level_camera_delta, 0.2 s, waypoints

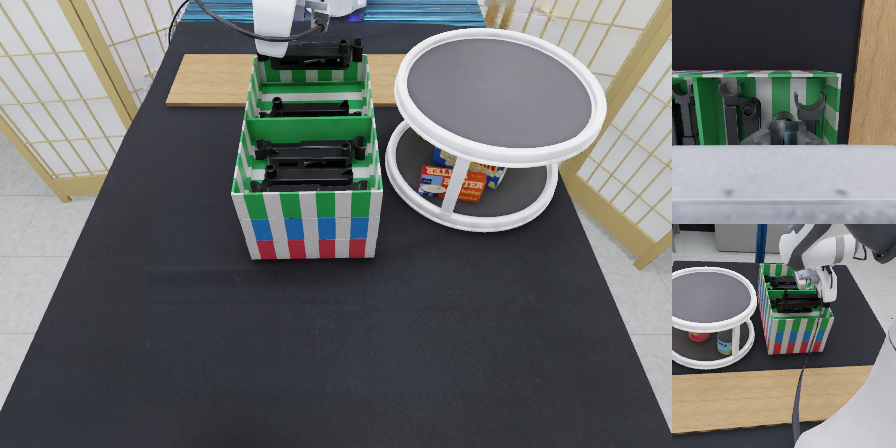R -95 342 591, -17 98 0, -2 0 100, 4. Camera 566, 0 81 59, 100 0 0

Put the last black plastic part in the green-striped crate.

R500500500500500500496
